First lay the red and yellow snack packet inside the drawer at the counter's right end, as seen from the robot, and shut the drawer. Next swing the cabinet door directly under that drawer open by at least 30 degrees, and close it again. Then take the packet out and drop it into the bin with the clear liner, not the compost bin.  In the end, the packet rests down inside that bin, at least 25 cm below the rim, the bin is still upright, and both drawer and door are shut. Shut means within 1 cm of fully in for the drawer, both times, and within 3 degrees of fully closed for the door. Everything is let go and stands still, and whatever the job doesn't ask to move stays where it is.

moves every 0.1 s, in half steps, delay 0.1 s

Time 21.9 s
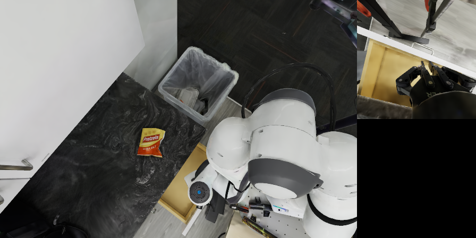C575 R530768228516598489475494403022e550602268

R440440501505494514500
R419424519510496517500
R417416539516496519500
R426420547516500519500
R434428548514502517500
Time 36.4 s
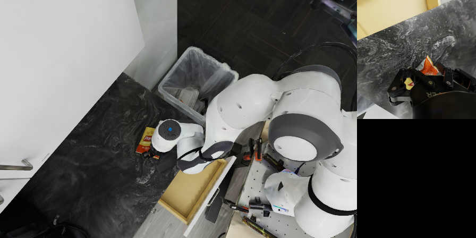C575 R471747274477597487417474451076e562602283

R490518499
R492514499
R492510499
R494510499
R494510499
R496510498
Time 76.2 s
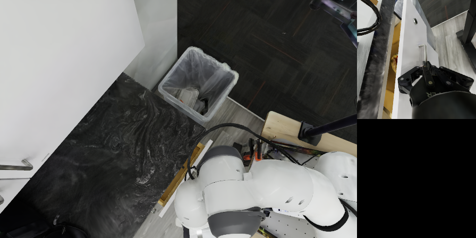C575 R513785239491567574566560454010e527633243

R536498481503504492490
R536498479503504492490
R536498481503504492490
R531498483503504492490
R527498488503504494490
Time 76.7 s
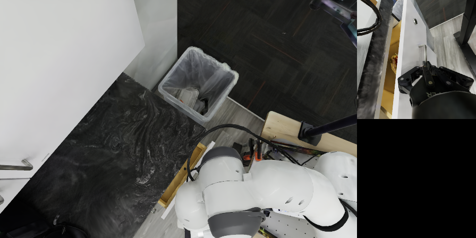C575 R516785237493567574566558453010e527633242

R521498490503504494490
R519498492503504494490
R519498492504504496490
R519498492504504496490e498502480
R517498492504502496490
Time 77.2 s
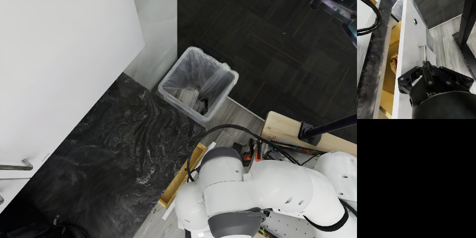C575 R517785236494568573567558453010e527633242

R512498497504502496490
R504498502
R497500506
R493500511
R491500511
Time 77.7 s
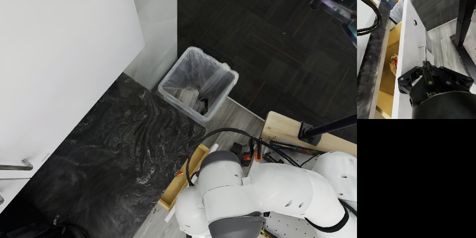C575 R520785234496567574567556452010e527634240

R491500511
R491500511
R491500511
R491500511
R491500511
R493500509
R497500506
R500500504
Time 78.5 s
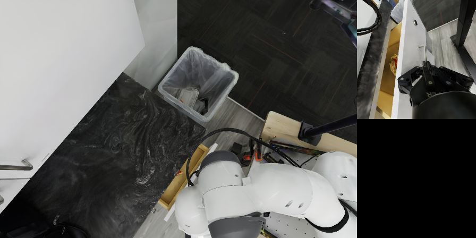C575 R519785235496567575568557453010e527634240

hold
hold
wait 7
R506480479495500494514
R508458457489500485512
R506432457477508494512
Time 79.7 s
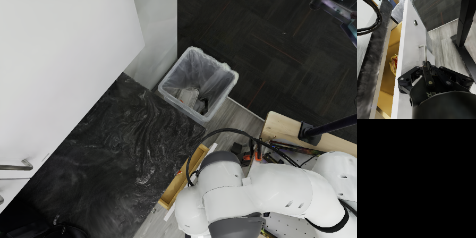C575 R519784235497566575568556453013e527632240

R500410454466518507500
R495402466458524520500
R498400480454530528500
R501402486455532534500
R501402486455532536500
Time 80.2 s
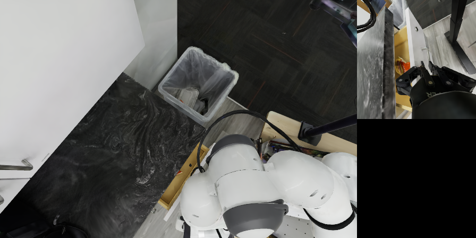C575 R518771234500576565559553439022e534617249

R493410489457532538500
R486416495459534540500
R471438513467540537500e580414523
R460458528473544535500e560442523
R449476537477548532500
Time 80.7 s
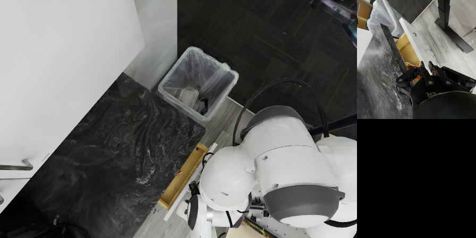C575 R517757242497587550528549417022e549599259

R443488539477548530500
R439502538475550530500
R435510536473550531500
R443538513466542529500
R453564492462532527500
